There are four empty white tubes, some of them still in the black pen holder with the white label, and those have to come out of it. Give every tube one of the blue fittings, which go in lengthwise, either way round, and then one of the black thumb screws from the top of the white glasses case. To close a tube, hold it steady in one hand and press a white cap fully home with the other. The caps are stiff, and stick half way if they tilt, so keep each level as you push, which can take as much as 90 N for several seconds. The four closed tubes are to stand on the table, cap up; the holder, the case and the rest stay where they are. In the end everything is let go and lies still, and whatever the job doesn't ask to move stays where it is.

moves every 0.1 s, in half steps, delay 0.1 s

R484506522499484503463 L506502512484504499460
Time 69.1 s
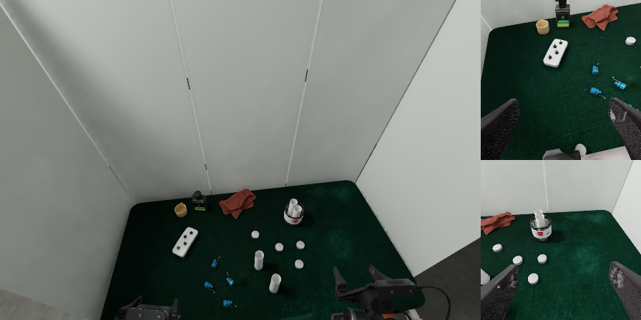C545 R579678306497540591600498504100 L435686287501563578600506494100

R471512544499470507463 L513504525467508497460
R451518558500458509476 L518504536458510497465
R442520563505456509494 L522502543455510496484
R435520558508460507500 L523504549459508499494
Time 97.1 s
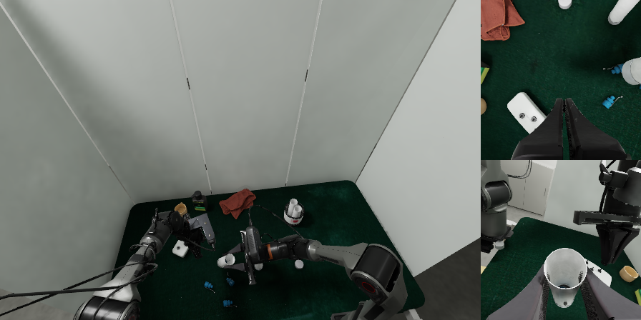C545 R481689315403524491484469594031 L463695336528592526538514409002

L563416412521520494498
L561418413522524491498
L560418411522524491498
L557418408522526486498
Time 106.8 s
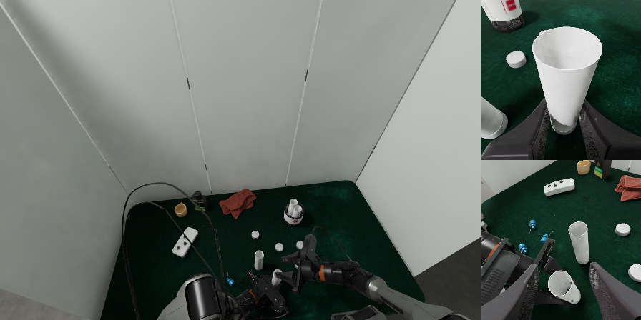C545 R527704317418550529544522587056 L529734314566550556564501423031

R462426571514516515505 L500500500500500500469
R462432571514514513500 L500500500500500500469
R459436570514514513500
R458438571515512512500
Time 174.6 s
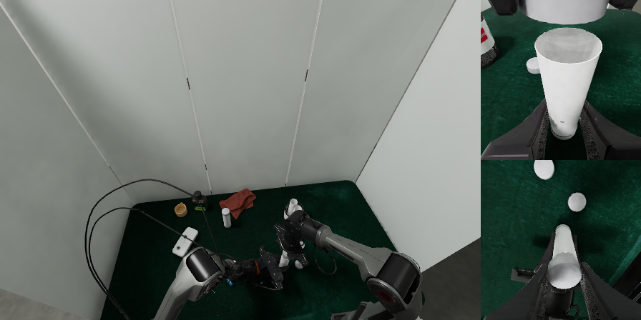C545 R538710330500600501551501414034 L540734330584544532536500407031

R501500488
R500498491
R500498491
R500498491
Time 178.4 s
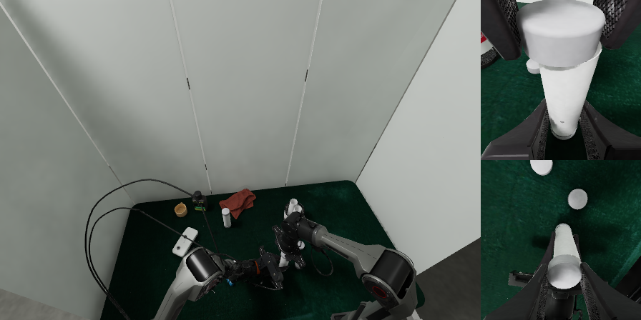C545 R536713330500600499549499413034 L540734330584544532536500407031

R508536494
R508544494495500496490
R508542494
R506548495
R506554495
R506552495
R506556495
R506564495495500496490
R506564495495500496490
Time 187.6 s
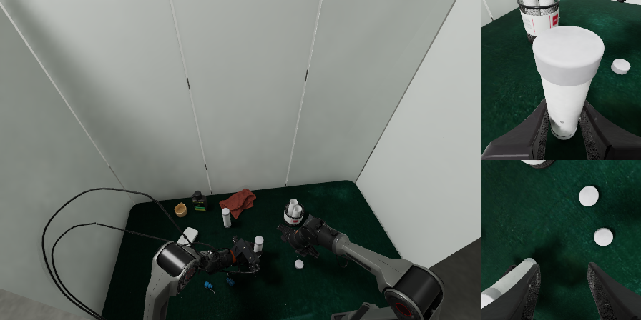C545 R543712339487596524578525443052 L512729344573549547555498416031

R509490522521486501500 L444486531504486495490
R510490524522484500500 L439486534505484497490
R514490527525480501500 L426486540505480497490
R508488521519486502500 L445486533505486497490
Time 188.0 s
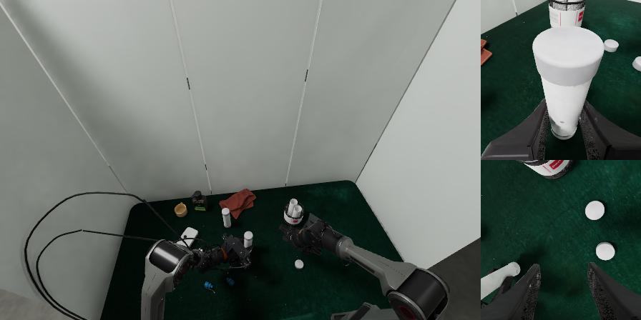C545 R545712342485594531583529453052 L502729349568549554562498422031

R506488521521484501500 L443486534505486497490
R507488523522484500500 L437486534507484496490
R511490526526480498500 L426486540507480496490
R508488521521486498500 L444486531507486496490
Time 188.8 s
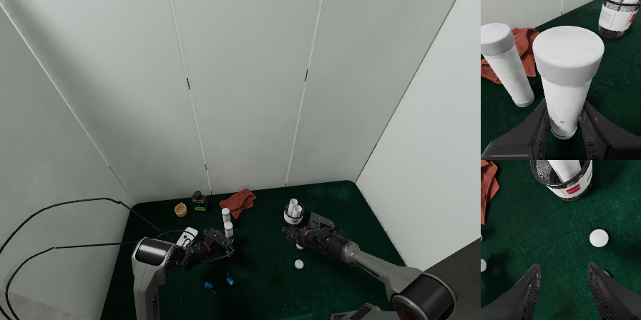C545 R549713348481587545592532476052 L480728361557546568577500436031

R506486521521486496500 L442496527505486497490
R510486524522484495500 L433500527505484497490
R512484528526482494500 L421500534505480497490
R509484522521486496500 L441498525504486498490
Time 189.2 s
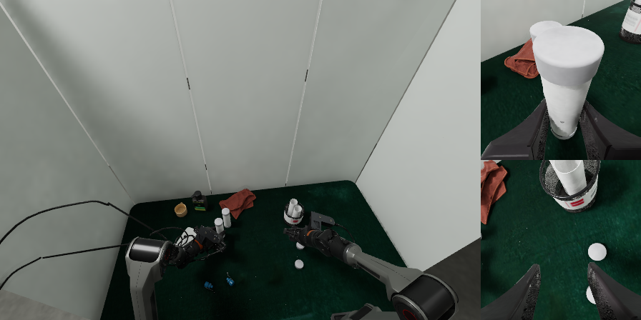C545 R550714350481584550594530486052 L471728364551545573582500443031

R511484526524482494500 L469514514504492498490
R515486533531478491500 L490530507
R519486542537472488500 L498534505
R521488545540468486500 L497528508
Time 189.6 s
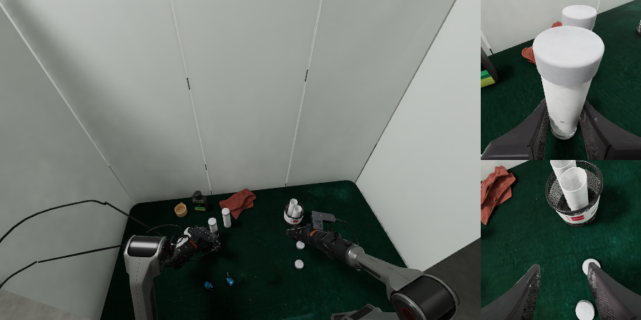C545 R553713354479579558597526500052 L466732366548546575584499446031

R520490548537466485500 L497510511506498499490
R517492547537464484500 L497504511
R516492548536464486500 L495504507
R515492546534464487500 L494504505
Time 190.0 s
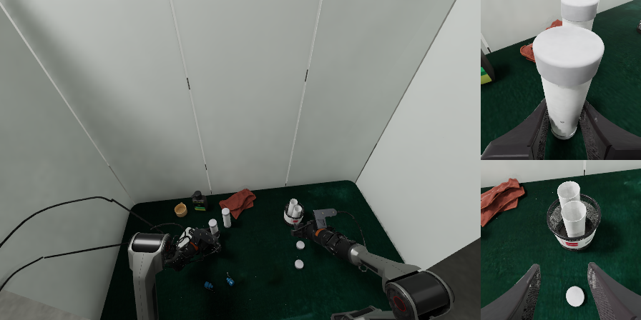C545 R557713361474569568597515521052 L466734366548544576584500446031

R508492534526474494500 L496504505
R506492529522476495500 L496504505
R506492526520476499500 L496504505
R508494525520476499500 L496504502
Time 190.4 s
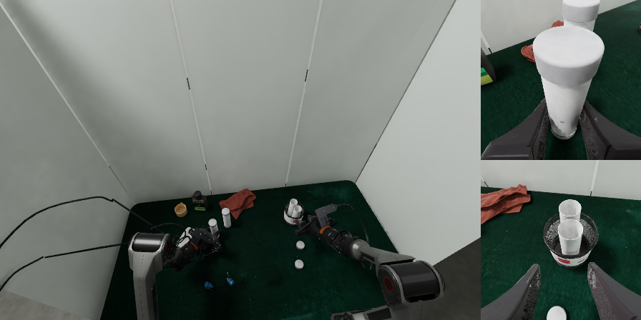C545 R560714367467561572593506537052 L466734367548543576585500447031

R504490521516480501500 L496504502
R504488521516482501500 L497504499
R507488519515482503500
R509490518515480503500
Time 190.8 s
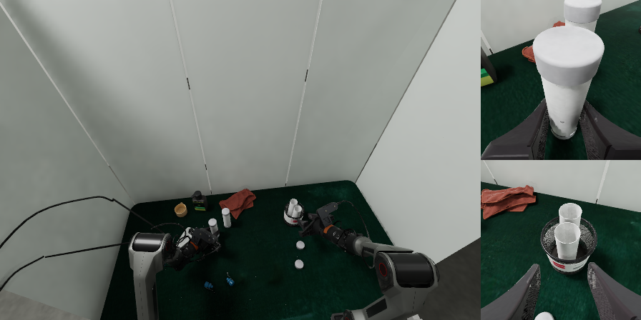C545 R561715369459557571588503548052 L466734367548543577585501447031

R508492516516478505500
R505490513513482504500
R501488511511490503500
R499486507508496503500
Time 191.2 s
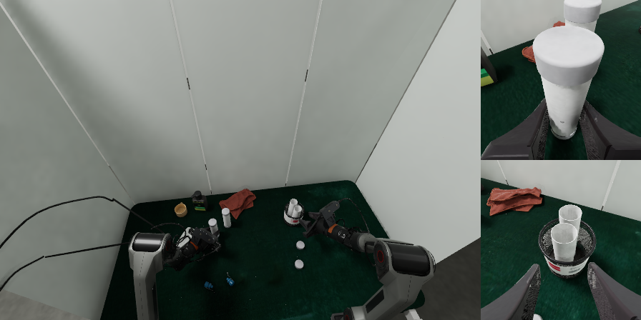C545 R563716370451553569582502557052 L466734367548543577585501447031

R500486509505500502500
R500486509
R502486508
R501488506
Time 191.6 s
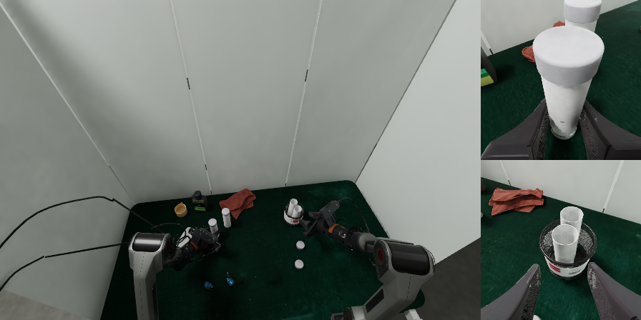C545 R563715371450552570582501558052 L466734367548543577585501447031

R500490504
R500492504
R501494502
R501496502
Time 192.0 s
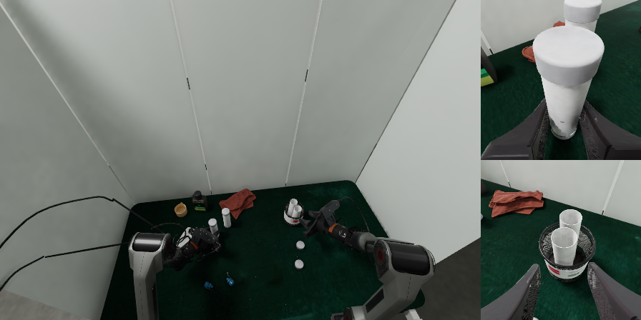C545 R563715371450551570582501558052 L466734367548543577585501447031

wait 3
L500502500499500498527
L500502500499500498527
L500500500500500500523
L502486504
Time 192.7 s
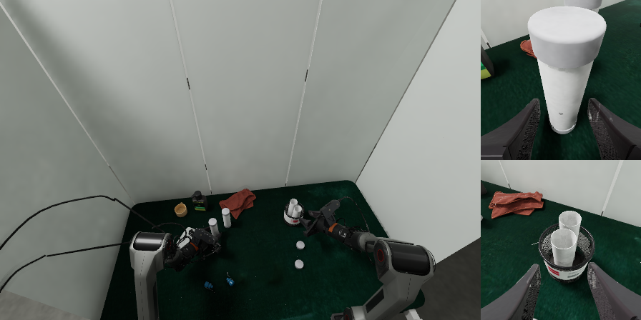C545 R563714371450551570582501558052 L465736366547545576585500447055

L503482505
L503482505
L503484505
L490468485504502500500
L479454463504502503500
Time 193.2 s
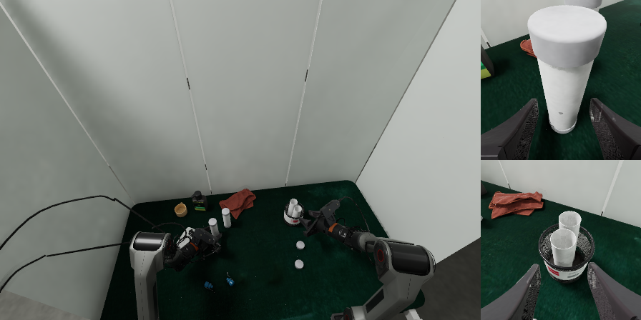C545 R563714371450551570582501557052 L465735366547545576585500447057

L475452441500504518500
L477458429498508532500
L482474426496510545500
L485486427493510548500
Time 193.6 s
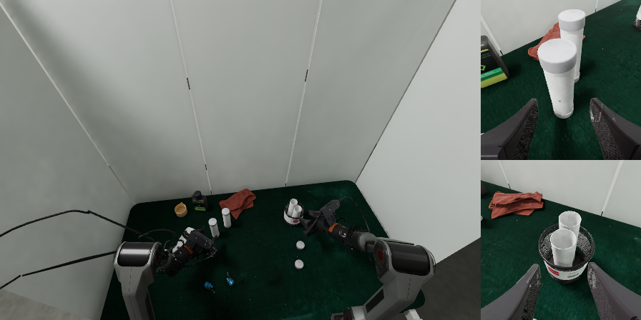C545 R563714371450551570582501557052 L461726358544548576584509446057

L491496429491512549500
L489500429491512547500
L487504430491514547492
L489504429488516547492
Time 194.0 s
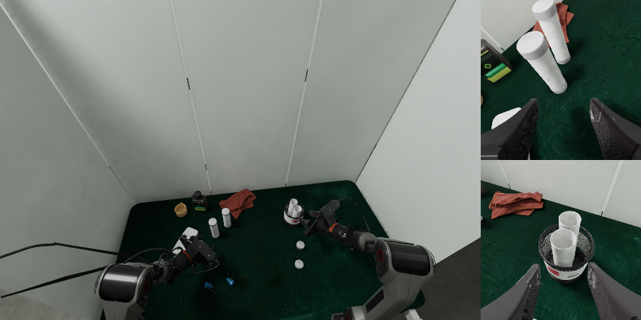C545 R563714371450551570582501557052 L460723347536560572574529439055

L491506433485518546500
L491506433484518544500
L492508437483520542500
L493510438482522543500
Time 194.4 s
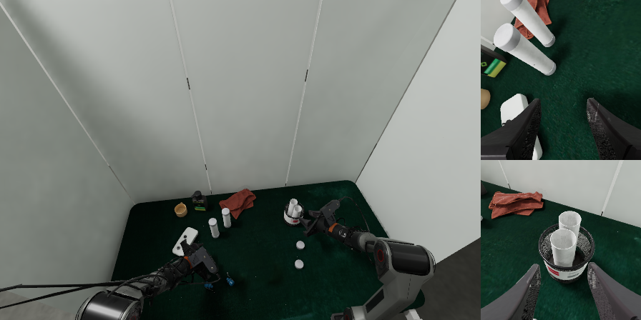C545 R563714371450551570582501557052 L459722337527571565558542430050

L497512441479522542500
L497510445476524541500
L500506455477524539500
L502504461475526540500
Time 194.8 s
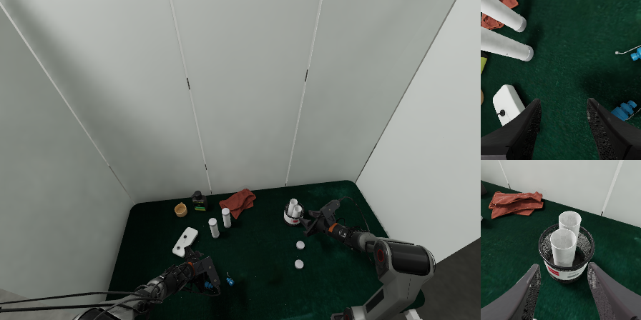C545 R563714371450551570582501557052 L459724327517583553538544419050

L504506464474524538500
L506508468473524536500
L503512471473522539500
L503516471471522540500
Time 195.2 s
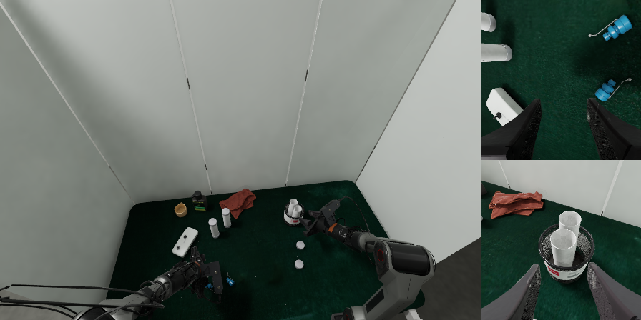C545 R563714371450551570582501557052 L460724321507591540518539409050

L502516472470522542500
L501514475470522542500
L500512478473522543500
L501512479473520543500
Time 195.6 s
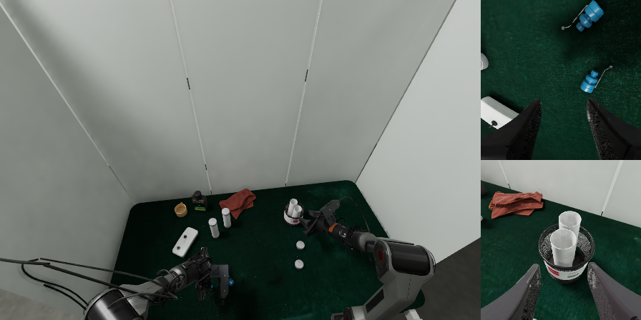C545 R563714371450551570582501557052 L462726318493596526500526404050

L496508484481514532500
L497506486482514531500
L498506487482516536500
L499506489484514531500
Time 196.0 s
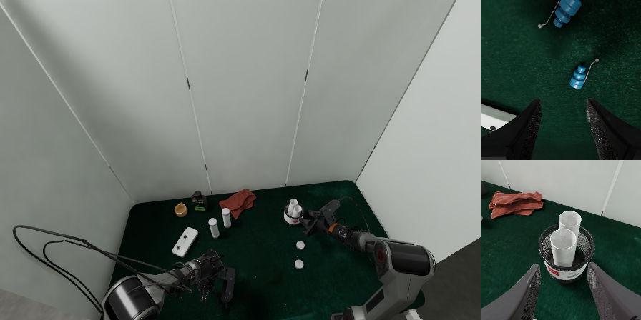C545 R563714371450551570582501557052 L463728315478596517489515402050

L499504489484514535500
L498502487482516539500
L497502490485514532500
L495500494490510521500
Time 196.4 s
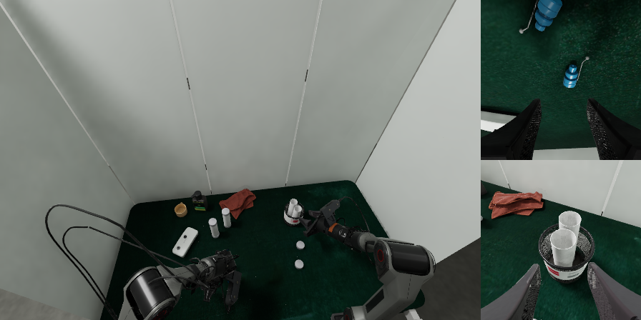C545 R563714371450551570582501557052 L464729313464593511480504402050

L494498496495504512500
L493498499497504508500
L493498499497502508500
L495500498497502508500
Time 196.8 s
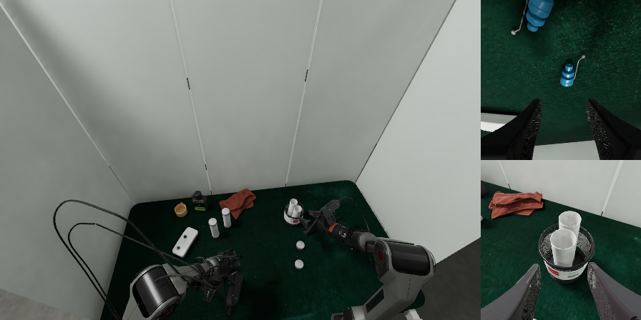C545 R563714371450551570582501557052 L464729313461591510478501403050

L496500500498502505500
hold
hold
hold
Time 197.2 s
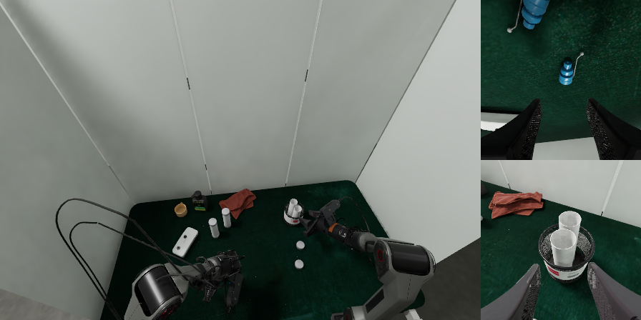C545 R563714371450551570582501557052 L463729313459590510477500403050

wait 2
R486510521505500502500 L500528496500506500500
R474520542509500504500 L500556491500512500500
R467526550508498503500 L500570491500512500500
R466526549505498502500 L500570491500508500500
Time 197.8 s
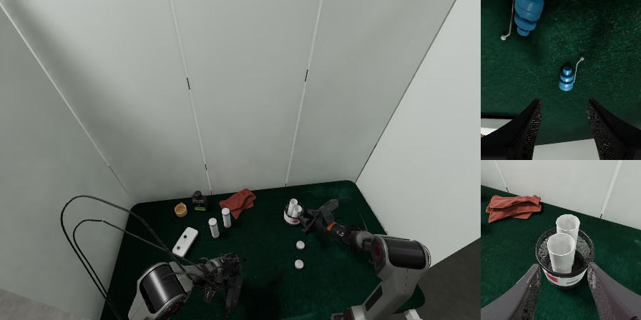C545 R561716376450548572583501556052 L463735312458590512471499404050

R472522537 L500554496
R474520529 L500544496
R482514518 L498526496
R489510510 L497516495
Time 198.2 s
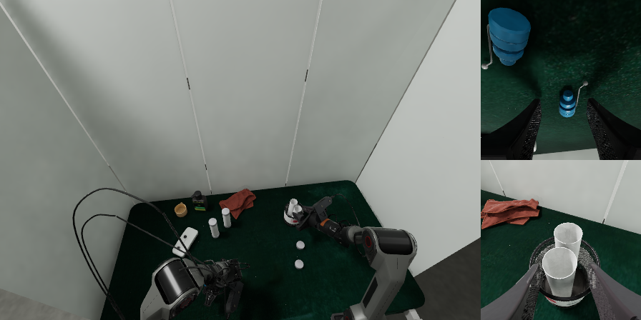C545 R558718381450546573583501556052 L463741312458590513469499405050

R493508504 L497508495
R492508502 L496506493
R492508502 L496506493
R493508504 L496506493
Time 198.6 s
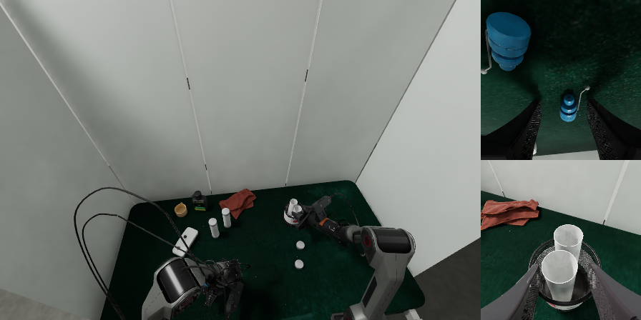C545 R557719381450546573583501556052 L463742312458590513469499405050

R495508503501496497460 L497504495499498498460
R496504502501498497460 L498502496499498498460
R497502499502498499464 L499500498500500500464
R499502498500500500470 L500500500500500500483
